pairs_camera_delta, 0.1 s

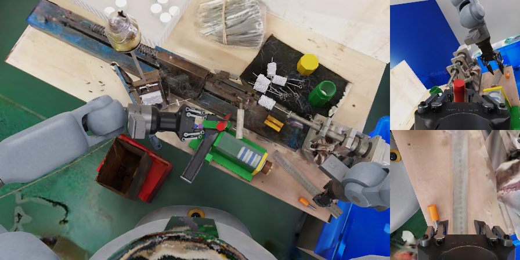R 385 197 1013, 1 27 96, 72 -67 18, 48. L 72 -12 852, 96 6 27, -13 96 26, 25. Camera 1044, 0 -27 -96

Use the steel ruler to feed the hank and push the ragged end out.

R: position x=-1 y=+2 z=+3 rotation rx=-0.1 ry=-0.1 rz=-0.1 grip=-1 | L: grip=-1
